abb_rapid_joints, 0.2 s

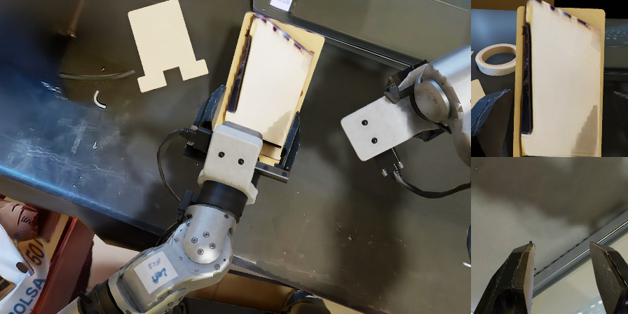R joints -77 -44 70 41 -9 -19 68, 359 -156 86, 10 6 -99, 78 62 11, 42. L joints -17 13 -38 -14 -21 24 39, 329 5 101, 95 -18 -25, -17 -98 3, 79. Camera 154 0 881, 15 3 -99, 17 -99 0
T_ROB_R: MoveAbsJ [-77.1,-44.2,70.2,40.6,-9.1,-18.7,67.7], vmax, fine, tool0;
T_ROB_R: g_MoveTo 42.0;
T_ROB_L: MoveAbsJ [-16.7,12.5,-38.0,-14.0,-20.9,24.1,39.2], vmax, fine, tool0;
T_ROB_L: g_MoveTo 79.4;

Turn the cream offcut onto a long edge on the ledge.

T_ROB_R: g_MoveTo 43.4;
T_ROB_L: MoveAbsJ [-13.6,12.9,-38.7,-18.8,-22.6,29.3,41.6], vmax, fine, tool0;
T_ROB_L: g_MoveTo 79.8;
